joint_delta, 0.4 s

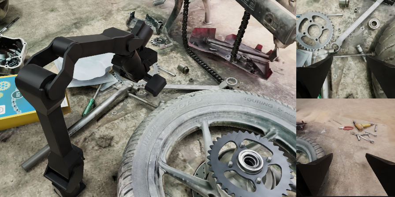R joints 0 70 74 -45 -1 0, 351 -396 274, 75 2 -66, 1 -100 -2, 86. L joints 7 94 69 -43 4 11, 374 436 103, 39 -3 -92, -7 -100 0, 85. Camera -117 22 695, 54 44 -71, 63 -78 -1

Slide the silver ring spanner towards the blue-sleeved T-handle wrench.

L532521493529497493501
